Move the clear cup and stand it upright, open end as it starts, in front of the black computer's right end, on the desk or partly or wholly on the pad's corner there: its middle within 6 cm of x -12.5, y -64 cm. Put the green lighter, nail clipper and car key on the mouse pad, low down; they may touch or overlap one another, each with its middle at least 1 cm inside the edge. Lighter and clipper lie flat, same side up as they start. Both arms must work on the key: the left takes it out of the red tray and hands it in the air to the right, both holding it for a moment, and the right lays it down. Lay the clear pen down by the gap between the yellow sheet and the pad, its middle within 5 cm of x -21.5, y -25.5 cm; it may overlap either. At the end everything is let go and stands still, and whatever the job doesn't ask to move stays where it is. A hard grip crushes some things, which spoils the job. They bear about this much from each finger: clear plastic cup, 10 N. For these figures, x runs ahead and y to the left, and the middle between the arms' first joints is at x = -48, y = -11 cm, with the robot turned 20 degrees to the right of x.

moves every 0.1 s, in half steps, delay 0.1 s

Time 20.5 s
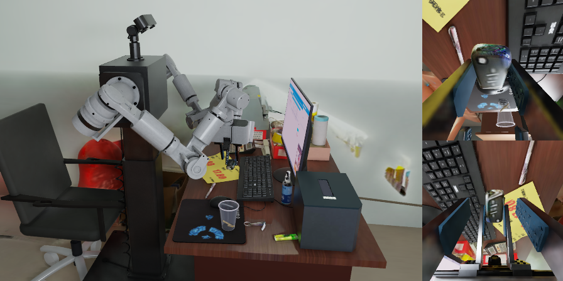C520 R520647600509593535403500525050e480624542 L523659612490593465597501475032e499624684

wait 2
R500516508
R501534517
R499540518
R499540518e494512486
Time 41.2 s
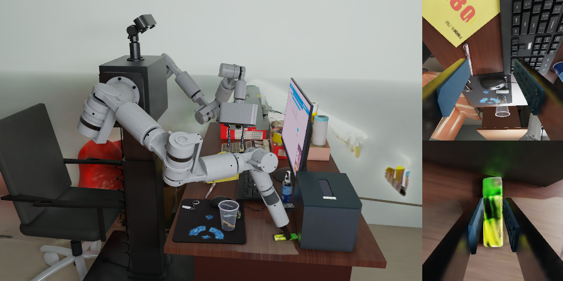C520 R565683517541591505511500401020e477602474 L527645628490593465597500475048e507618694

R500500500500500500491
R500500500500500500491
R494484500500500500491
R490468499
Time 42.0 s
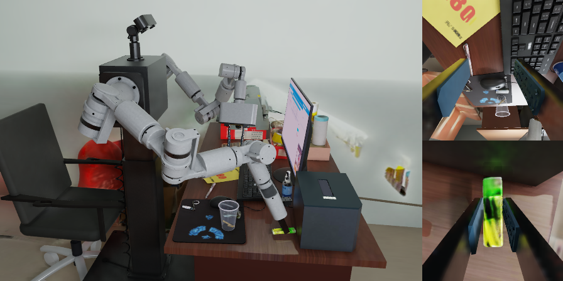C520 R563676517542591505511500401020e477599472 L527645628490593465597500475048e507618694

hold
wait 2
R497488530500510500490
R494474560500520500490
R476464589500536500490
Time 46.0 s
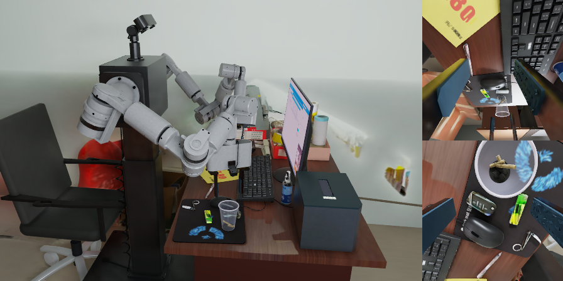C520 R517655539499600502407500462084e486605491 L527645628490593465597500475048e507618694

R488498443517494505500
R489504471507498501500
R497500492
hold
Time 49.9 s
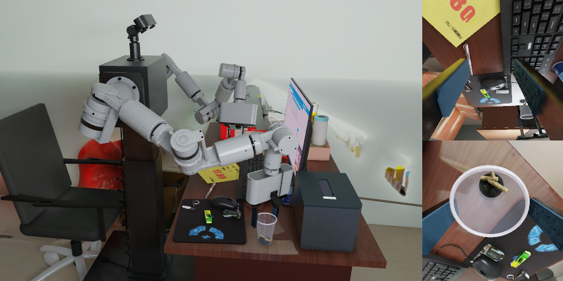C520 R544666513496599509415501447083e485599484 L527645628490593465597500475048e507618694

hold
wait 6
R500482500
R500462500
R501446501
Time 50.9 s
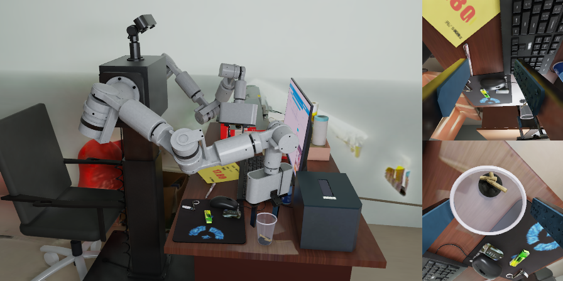C520 R544663513495600509415501447083e486597484 L527645628490593465597500475048e507618694

R500438500
R500450500
R501466499
R503484500
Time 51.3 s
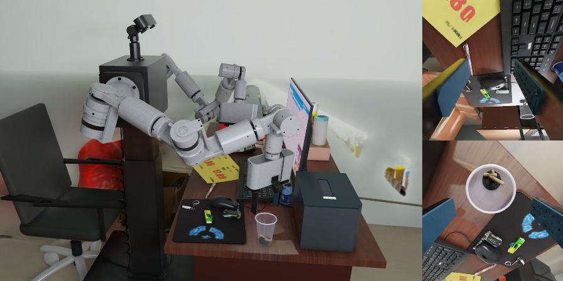C520 R544652513496600509415501447083e487592484 L527645628490593465597500475048e507618694

R501496501
hold
hold
hold
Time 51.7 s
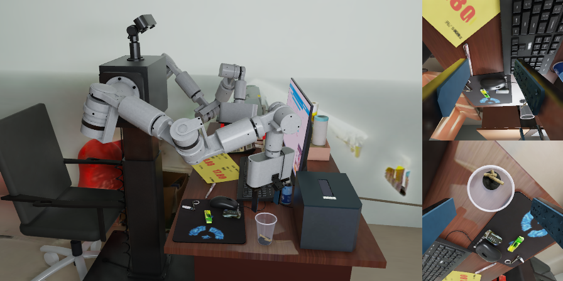C520 R544652513496600509415501447083e488591483 L527645628490593465597500475048e507618694

hold
hold
hold
hold
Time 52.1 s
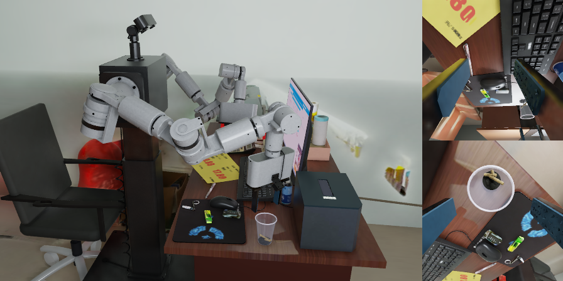C520 R544652513496600509415501447083e488591483 L527645628490593465597500475048e507618694

hold
hold
hold
hold
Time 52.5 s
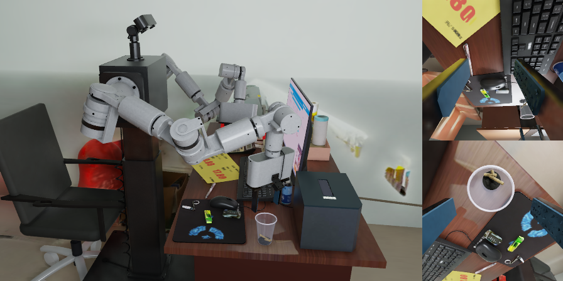C520 R544652513496600509415501447083e488591483 L527645628490593465597500475048e507618694

hold
hold
hold
hold
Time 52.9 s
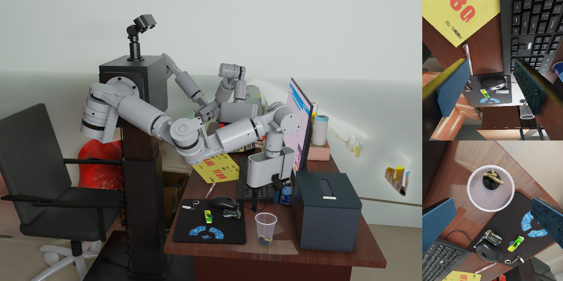C520 R544652513496600509415501447083e488591483 L527645628490593465597500475048e507618694

done
